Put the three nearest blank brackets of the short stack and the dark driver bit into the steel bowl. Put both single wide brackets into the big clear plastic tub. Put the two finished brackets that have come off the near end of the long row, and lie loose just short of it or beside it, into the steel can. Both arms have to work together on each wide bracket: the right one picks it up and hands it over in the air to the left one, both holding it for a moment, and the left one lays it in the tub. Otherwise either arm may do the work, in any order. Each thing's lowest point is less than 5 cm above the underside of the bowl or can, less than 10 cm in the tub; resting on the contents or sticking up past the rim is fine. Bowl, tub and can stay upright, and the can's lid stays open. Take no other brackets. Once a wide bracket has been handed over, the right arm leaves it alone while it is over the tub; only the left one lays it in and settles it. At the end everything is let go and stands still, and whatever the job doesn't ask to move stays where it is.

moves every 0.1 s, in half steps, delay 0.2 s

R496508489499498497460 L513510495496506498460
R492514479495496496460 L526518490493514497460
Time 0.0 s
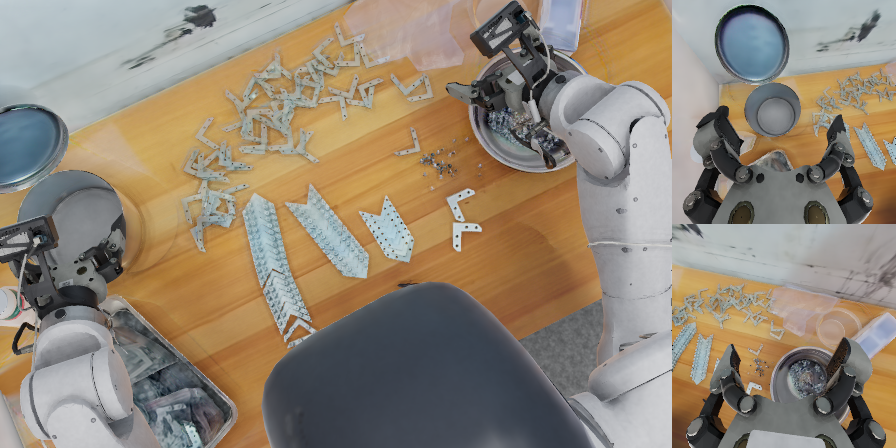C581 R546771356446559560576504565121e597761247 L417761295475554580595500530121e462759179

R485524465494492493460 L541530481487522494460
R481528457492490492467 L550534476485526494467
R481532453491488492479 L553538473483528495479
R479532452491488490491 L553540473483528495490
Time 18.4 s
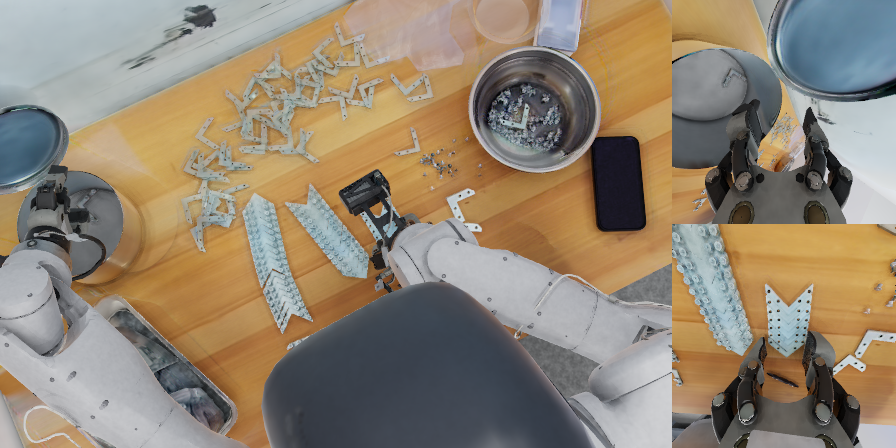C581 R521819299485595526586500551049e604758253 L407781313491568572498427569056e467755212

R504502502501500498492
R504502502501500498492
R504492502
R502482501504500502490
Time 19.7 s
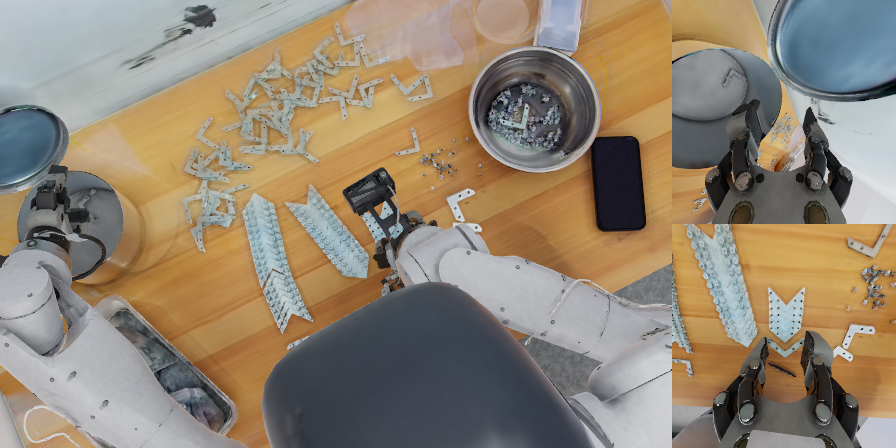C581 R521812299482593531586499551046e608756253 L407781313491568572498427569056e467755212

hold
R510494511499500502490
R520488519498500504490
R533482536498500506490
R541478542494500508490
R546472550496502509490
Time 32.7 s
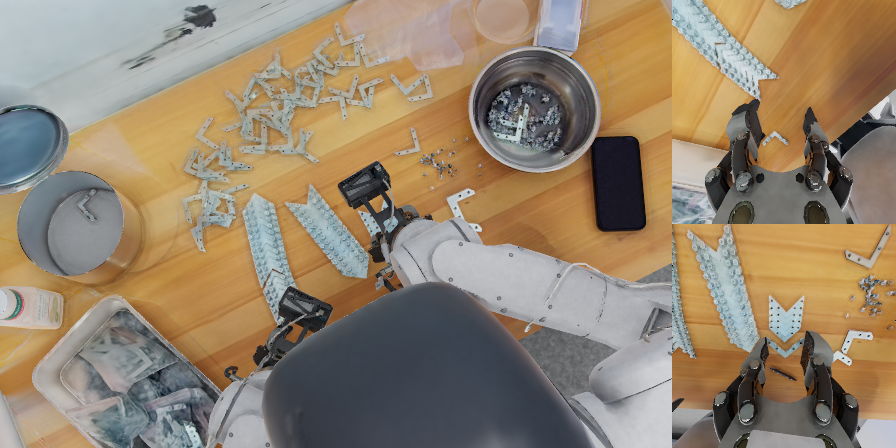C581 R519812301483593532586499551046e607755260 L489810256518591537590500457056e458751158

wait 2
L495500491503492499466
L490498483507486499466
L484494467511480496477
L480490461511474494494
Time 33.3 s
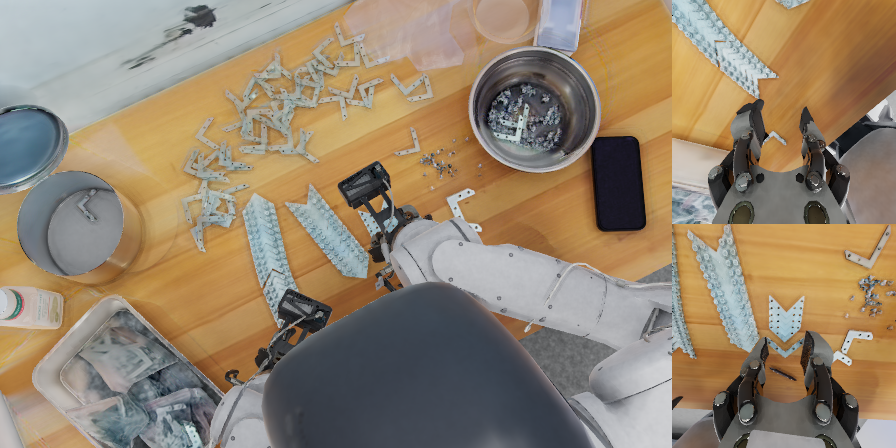C581 R519812301483593532586499551046e607755260 L489810256517591539592500460037e458750155

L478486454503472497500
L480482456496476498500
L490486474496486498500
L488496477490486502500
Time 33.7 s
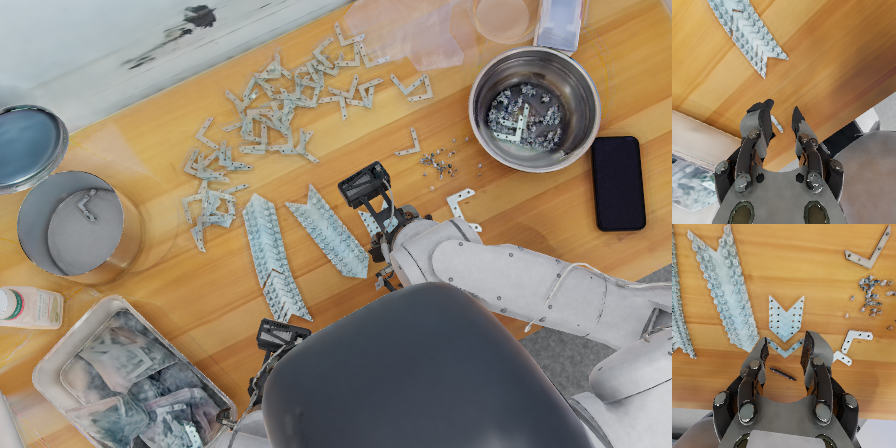C581 R519812301483593532586499551046e607755260 L486808249511588546597499477023e460743144

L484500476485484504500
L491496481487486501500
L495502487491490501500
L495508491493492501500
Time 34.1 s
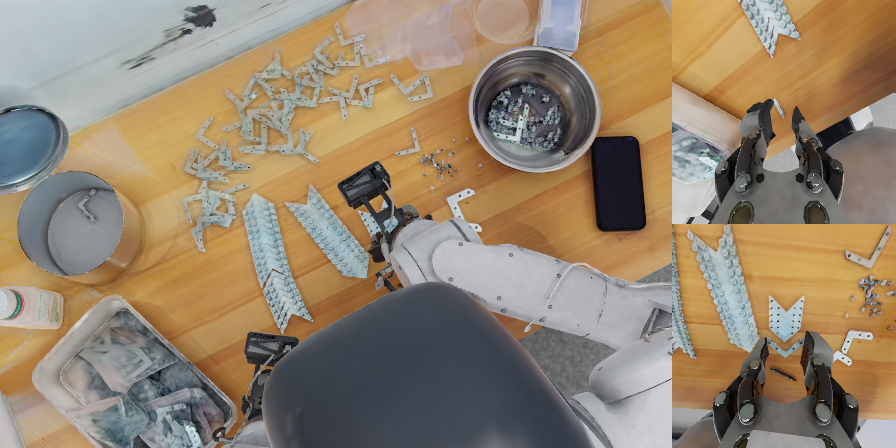C581 R519812301483593532586499551046e607755260 L483807243505592540599499488023e463742142

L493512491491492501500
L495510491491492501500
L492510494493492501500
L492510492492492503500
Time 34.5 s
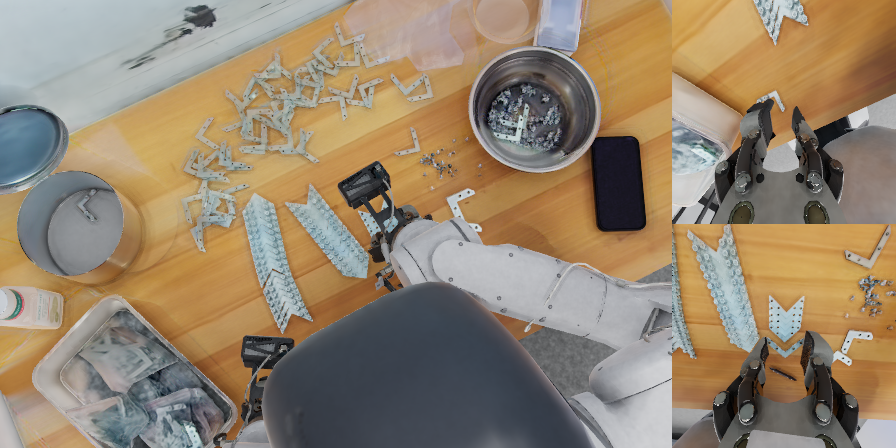C581 R519812301483593532586499551046e607755260 L482809241503594534600499494023e465743143

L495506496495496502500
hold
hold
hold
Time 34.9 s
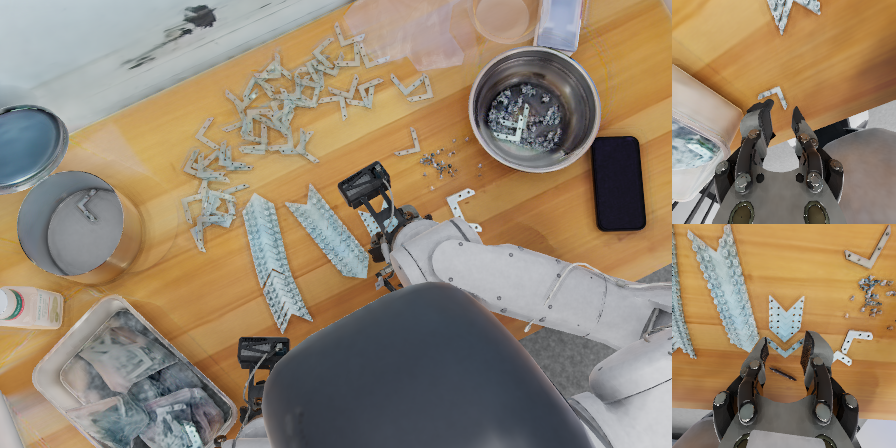C581 R519812301483593532586499551046e607755260 L481810239500595530600500498023e467744144

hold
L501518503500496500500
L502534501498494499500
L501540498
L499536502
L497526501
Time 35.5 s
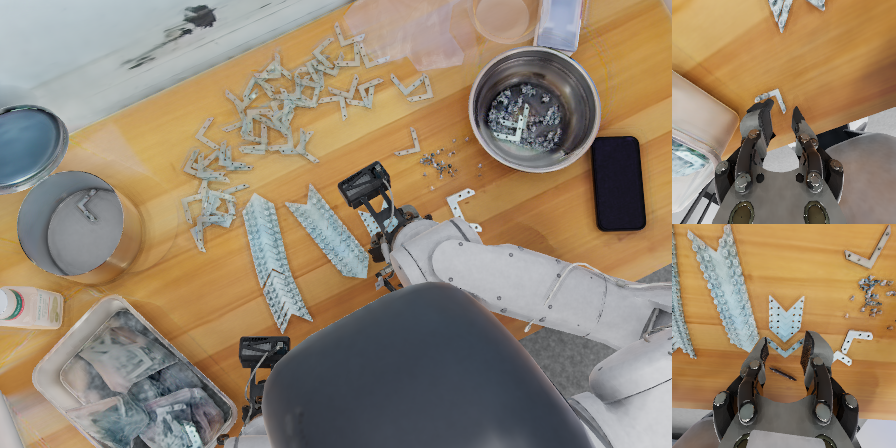C581 R519812301483593532586499551046e607755260 L482815240500595530600500500023e468744144

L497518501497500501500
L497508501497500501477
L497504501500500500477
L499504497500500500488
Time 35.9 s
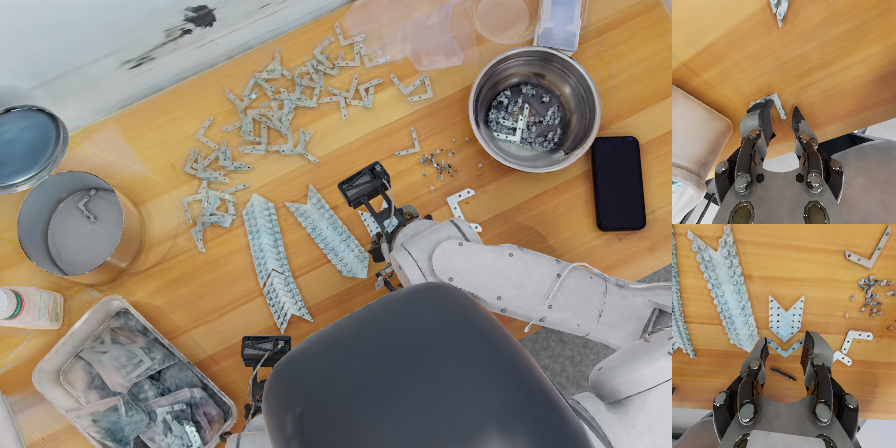C581 R519812301483593532586499551046e607755260 L482819240500596529600500501018e468745145

L499504497500500500495
L499504497499500502495
L498502495499500502495
L498494495
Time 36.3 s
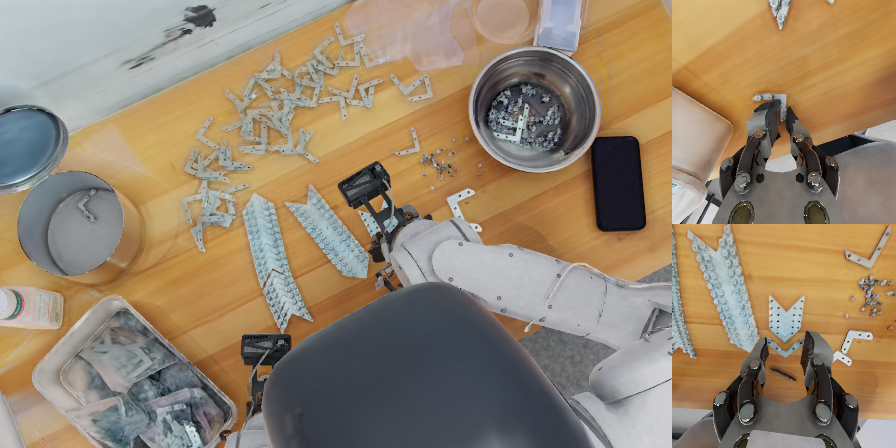C581 R519812301483593532586499551046e607755260 L482819240500596529600500500006e468745146

L497484497
L488462503503498499495
L478446510
L482464507
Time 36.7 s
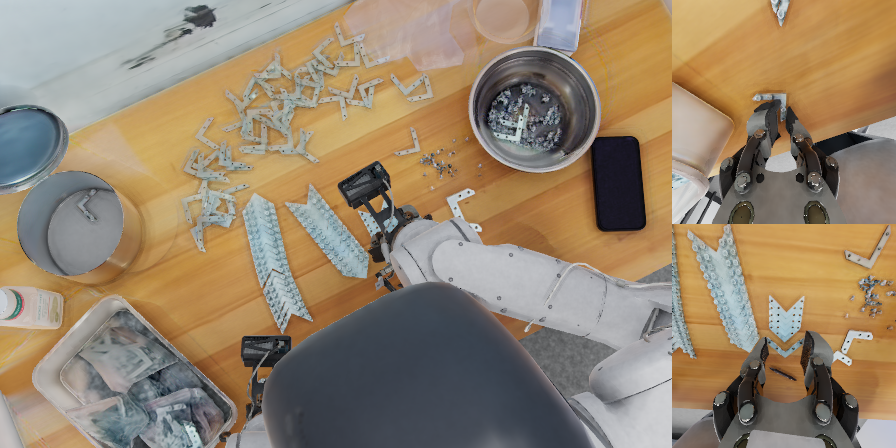C581 R519812301483593532586499551046e607755260 L481817240500596529600500501006e468745145

L492486508
L498498504
hold
hold
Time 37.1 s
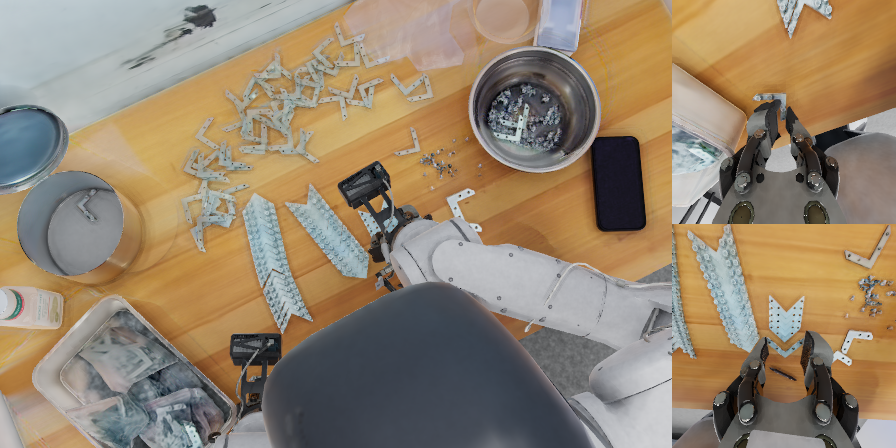C581 R519812301483593532586499551046e608755260 L479812241500595530600500501006e467744145

hold
R508500506 L492476509505498504495
R517498512 L483452514508496508495
R523498517 L481436520509494508495
R526500516 L481432520508492508495
R524500515 L482432523508492508495
R526498516498500499490 L480432526509492508495e531508509
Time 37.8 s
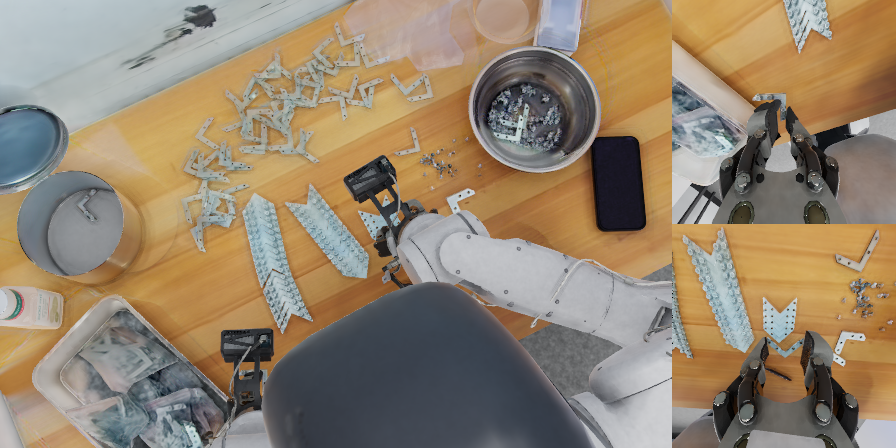C581 R522811304482593532586499551046e609754261 L475803243494594533600505505006e467745145

R518498510 L489458515507496505495e529502504
R510500507 L498484504
R503502499
R503502499
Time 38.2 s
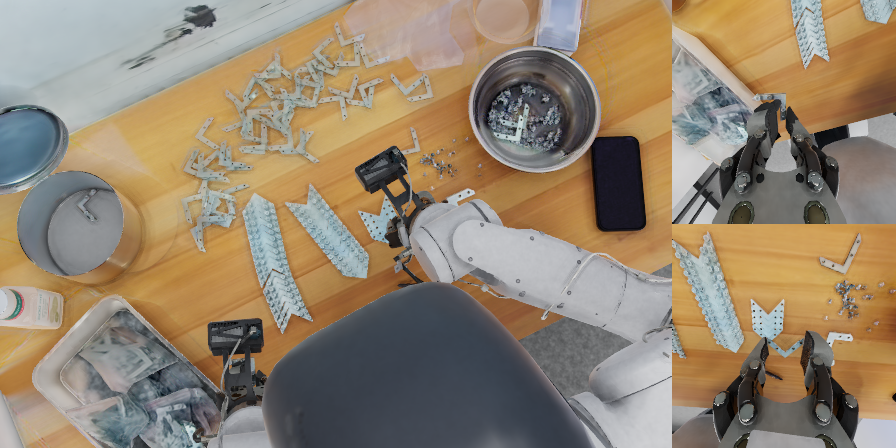C581 R525810306482593531586500551046e612752261 L473793247489592537599509509006e471746147

R503502499
R503504499
R503502499
hold
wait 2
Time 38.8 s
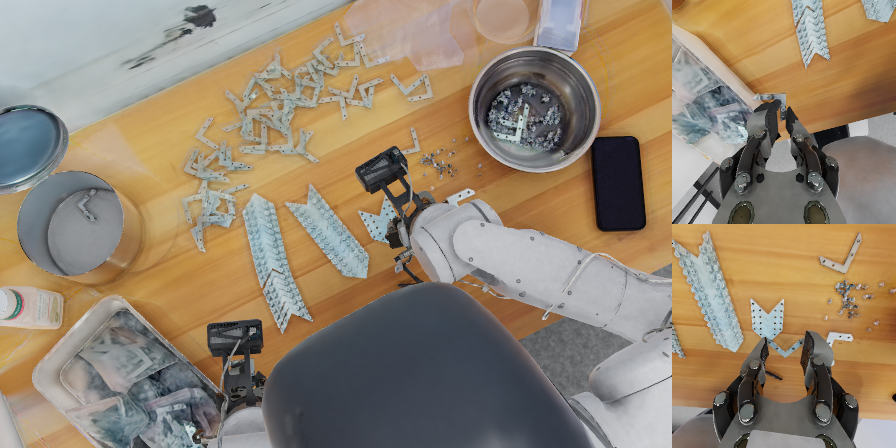C581 R525810306482593531586500551046e612752261 L472793247489592537599509509006e471746147

hold
R512500507499500497490 L496500514501500503495
R522498514 L493498527501502507495
R530492526 L491494546503506512495
R535488530 L489492556505508513495e524528551
R537482531501500498490 L483492560505508513495e531526550
R537480531 L476494557503504512495
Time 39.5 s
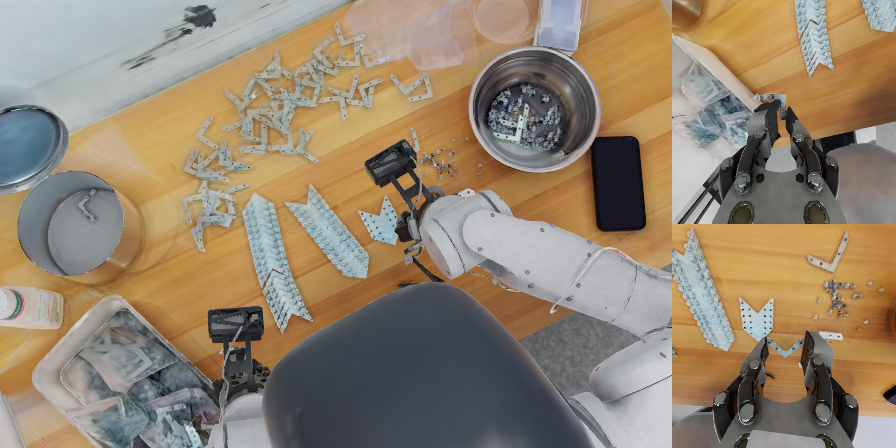C581 R530810309483594530586499551046e615750262 L470792253484591539599515506006e471749152

R535478530e529470523 L463494551504504515495
R536478528500500500490e530466526 L455494548504506517495e511514535
R538476534 L449496543504508517495e517510531
R535474535501500498490 L450496540504506515495
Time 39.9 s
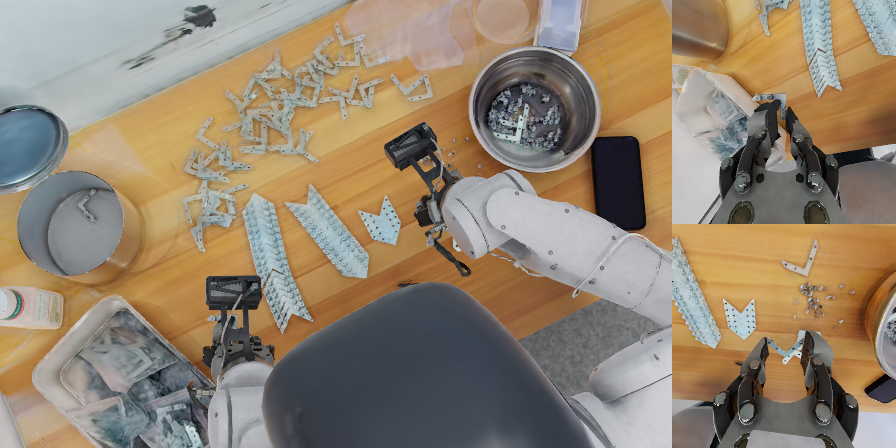C581 R537807314484594528586499551046e620746264 L465791263477588542597525502006e474754161

R537478531 L445496537504506515495
R537480531e525462522 L444496539504506517495e498510530
R537482531e527458523 L444496539504506517495e505508528
R540480534502500496490 L449496539503506514495
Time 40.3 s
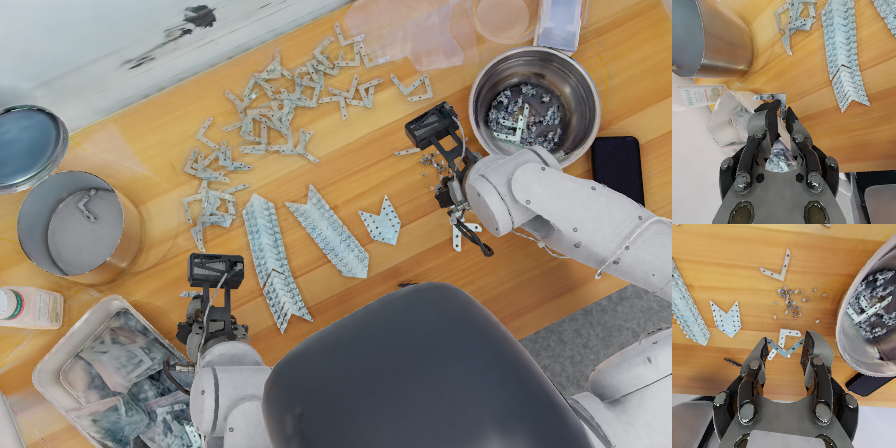C581 R543802319484595528586500551046e625740267 L454790271469584545593536498006e474756166

R539482536 L446494540503506514495
R540486534 L444494539504506515495
R540490533499502497490 L444492539503506512495e490506528
R541492531e520464515 L445492537502508512495e495506533
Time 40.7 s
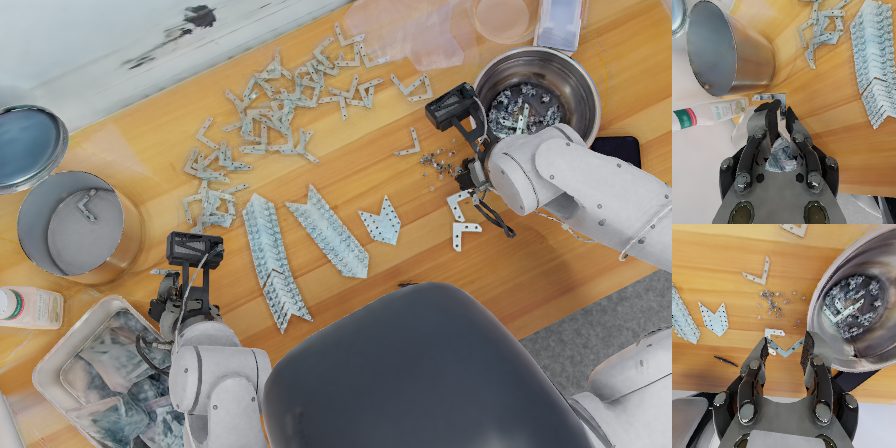C581 R550799325484595528586499552046e630733270 L444789278463579549589545495006e472757172

R539500530e519464512 L446488540502506505495
R540504533 L447488538500506504495
R538512529499500497490 L444484539499506502495
R538516529 L447486538498508499495
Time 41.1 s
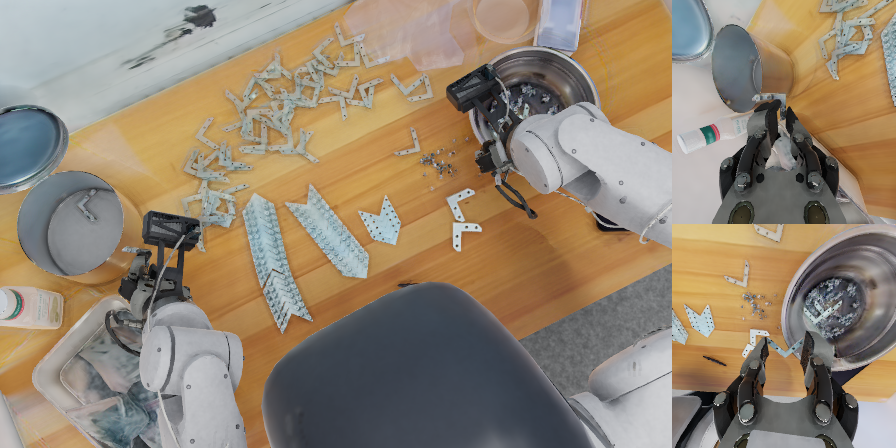C581 R557798331485595527586499551046e633728271 L433787285461576551586551490006e469759178

R536520528 L444484539498506499495e481502550
R536524527498502499490 L442486538498506499495e484500552
R532530522 L446490540499506497495
R529532523 L446494540499506497495
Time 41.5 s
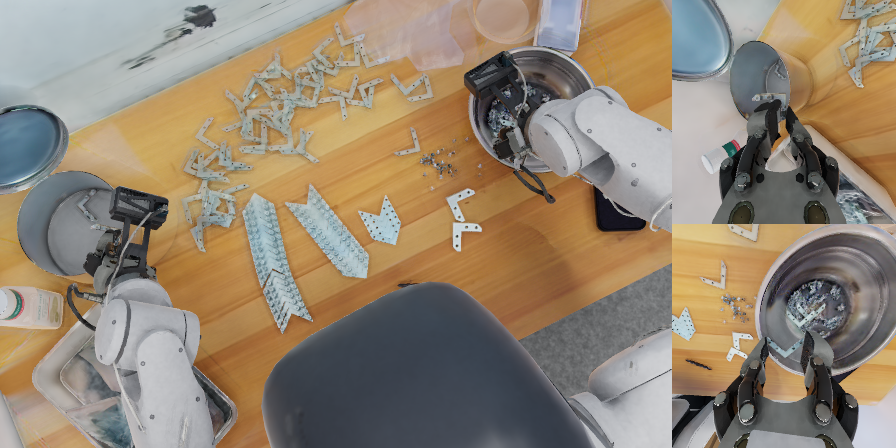C581 R564801336486595526586499552046e634726271 L423785292464577552585551484006e463759187

R520532519498502499490 L449500537498506499495
R515530515 L454502530500506500495
R510522513 L464504524
R507518509 L470502520498502499495
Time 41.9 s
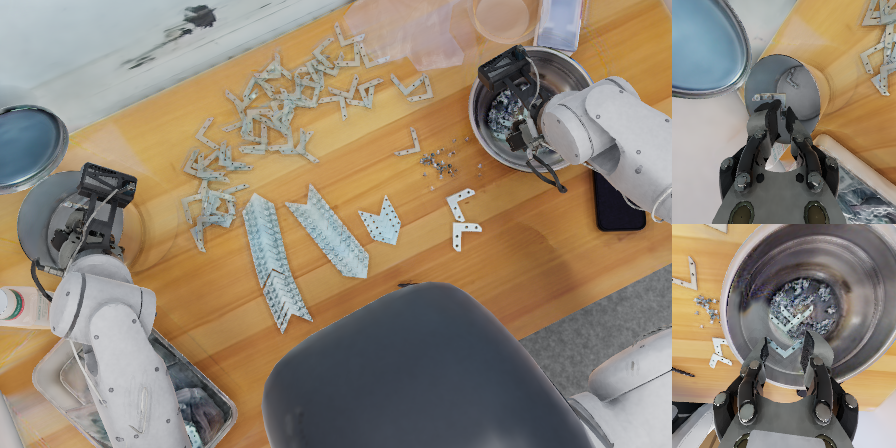C581 R570807340487596525586499551046e633727271 L413785299467579552584549479006e458758196

R506516507 L477502518498504499495
R504514506 L480500515
R502512505 L485502511e470492504
R500510504 L488502512501502498495e469492502
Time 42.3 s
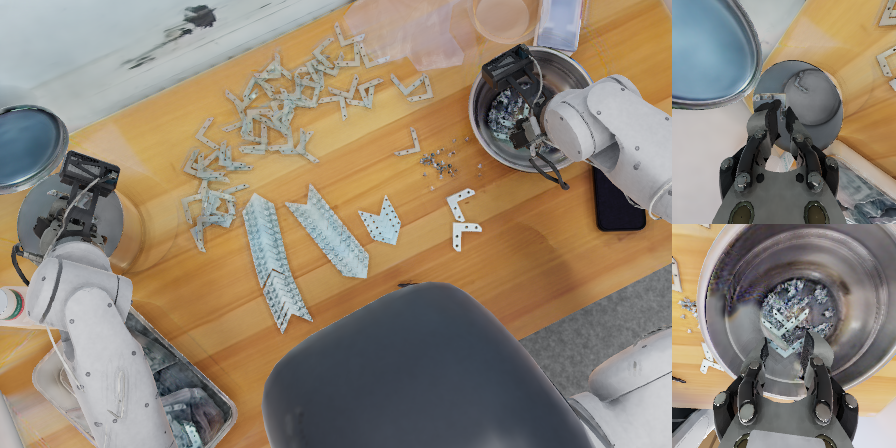C581 R572811341487596525586499551046e632729271 L408785303468579553584549477006e453757199

R500508504 L487502510
R502508505500500500490 L489500510498502499495
R500506504 L494500508
R498504504500500500514 L496498505
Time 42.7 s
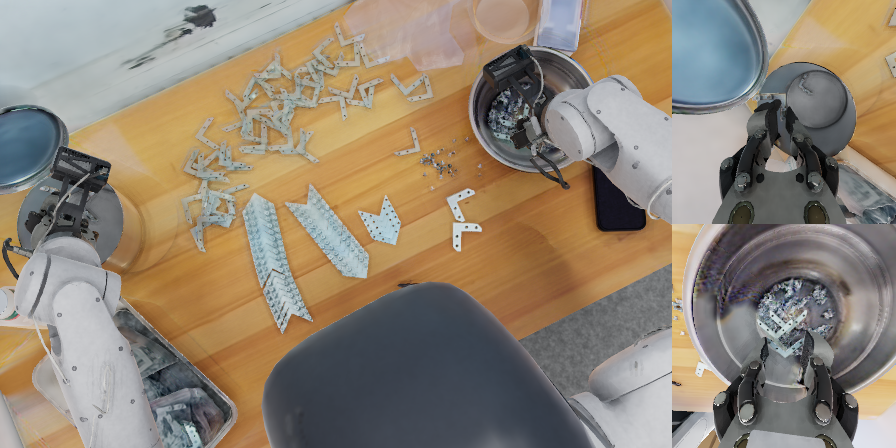C581 R573813342487596525586499551046e632730271 L405786304469579553584548476006e449756200

R498506504500498500512 Le483496493
R500504504500498500509 Le483496493
hold
hold
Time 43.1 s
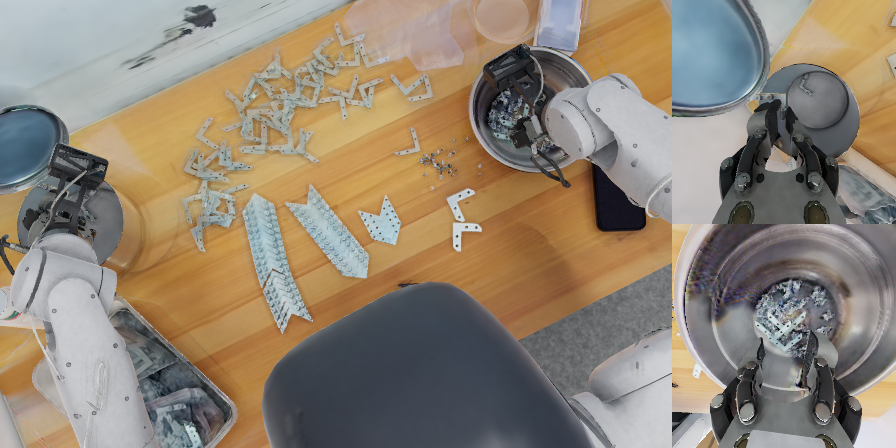C581 R573814342487596524586499551057e631730271 L405786305470580552584548476005e447755200

hold
hold
hold
hold
hold
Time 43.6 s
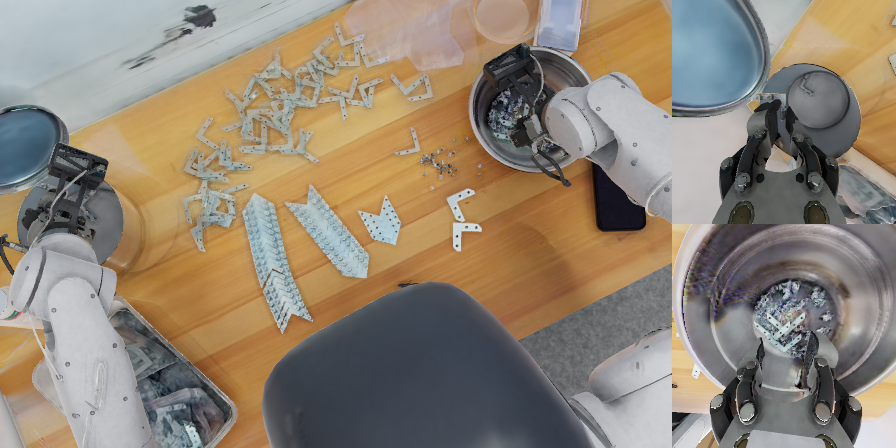C581 R573814343487596524586499551057e631730271 L404786305470580552584548475005e447755200

hold
R493484495499492497500 L503514503498502499495
R488468488500484496500 L502528505497502497495
R480446485500472496500 L504552506492500494495
R477436482499466493500 L503564508487498494495
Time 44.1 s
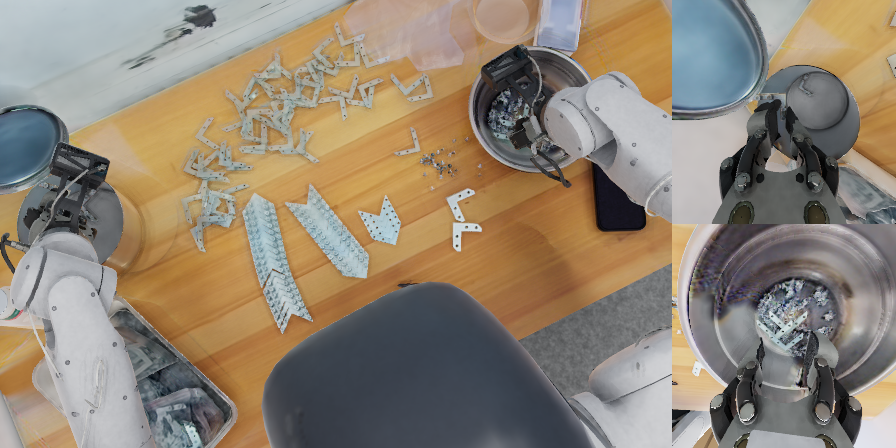C581 R572812342487596523584498554057e632729272 L405788306471580552584547474005e446755201

R476430479501464494468 L508568508487500494495
R473430476501462494468 L506564507488500493495
R485456485500478496479 L503540503493500495495
R480466485500478496495 L501536503493500495495
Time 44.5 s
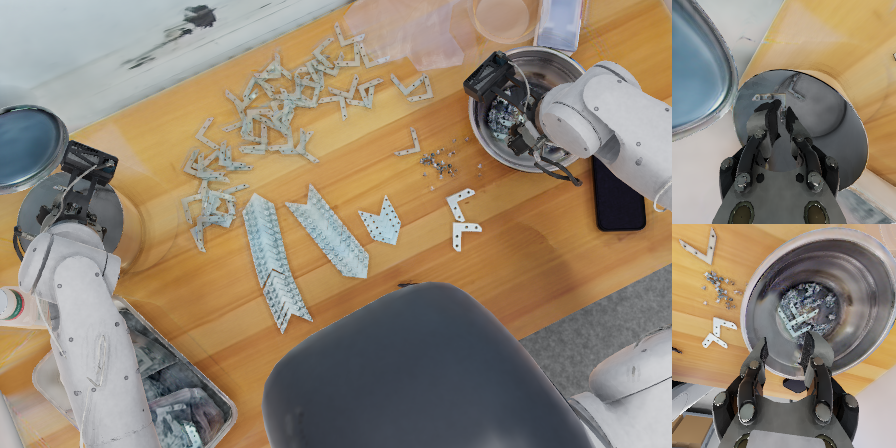C581 R567801336486597519569496573038e634724274 L406800307474585546586541471005e446754204

R475468472499468493500 L500546500489500495495
R467472466499462493500e496482520 L501558498485500494495
R469486467499462493500e493488521 L504556502488502493495e484486526
R469494465499462493500 L502534501493502495514e487490514
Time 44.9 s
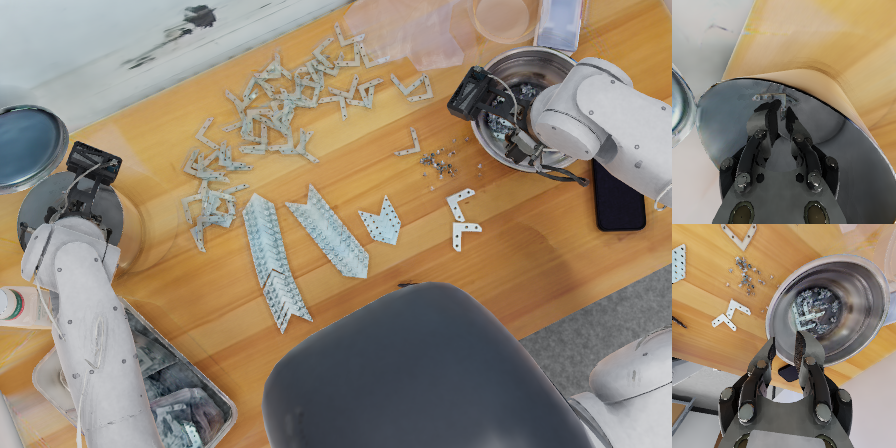C581 R563794331486598515552494585025e634721277 L406809307478589540588536469005e445753208

R467494466499462493500 L498510499498500499510
R465502465499462493500 L499486502504500502507
R466506468498462495500e483506519 L499476502505500504500
R472518473496462494500e482502521 L498460499508500506500
